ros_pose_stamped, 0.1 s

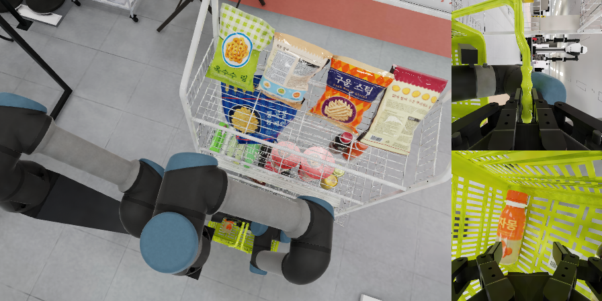R 174 -412 196, 0 64 -77, 22 -75 -62, 66. L 171 -413 445, 12 -99 -12, 1 -12 99, 12. Camera 24 -364 1710, 31 11 -94, 32 -95 0
right_pose: {position: {x: 0.1737, y: -0.4115, z: 0.1961}, orientation: {x: -0.935, y: -0.102, z: -0.039, w: 0.339}}
right_gripper: {position: 0.0665}
left_pose: {position: {x: 0.1711, y: -0.4125, z: 0.4448}, orientation: {x: 0.746, y: 0.045, z: 0.040, w: 0.663}}
left_gripper: {position: 0.0124}

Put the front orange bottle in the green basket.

right_pose: {position: {x: 0.1735, y: -0.4116, z: 0.2064}, orientation: {x: -0.934, y: -0.103, z: -0.039, w: 0.339}}
right_gripper: {position: 0.0666}
left_pose: {position: {x: 0.1710, y: -0.4124, z: 0.4446}, orientation: {x: 0.746, y: 0.045, z: 0.040, w: 0.664}}
left_gripper: {position: 0.0000}
